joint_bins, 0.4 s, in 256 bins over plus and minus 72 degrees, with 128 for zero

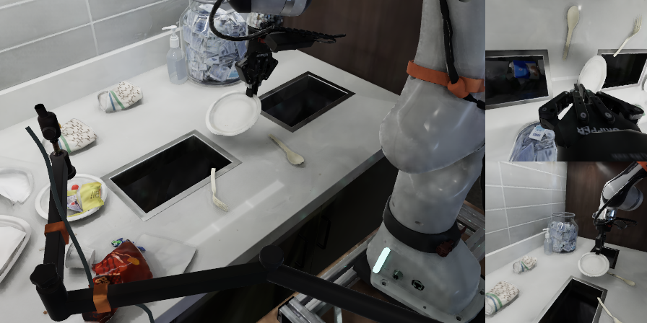R joints -7 13 -4 -127 19 136 -27, 529 -67 112, -2 21 -98, -2 98 21, 10. Camera -218 600 726, 58 -49 -65, -64 -77 1

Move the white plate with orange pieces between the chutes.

108 153 134 149 147 108 102 29
